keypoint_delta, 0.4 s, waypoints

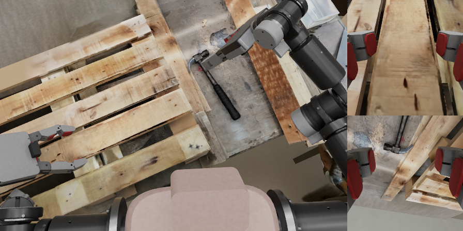R 145 981 549, -29 93 24, -68 -2 -74, 106. L -337 1047 231, 70 64 32, 40 2 -92, 94. Camera 1213, -1 95 31, 100 1 0

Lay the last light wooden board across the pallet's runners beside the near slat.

R499500500498499497504500503 L498506498481499545519501455
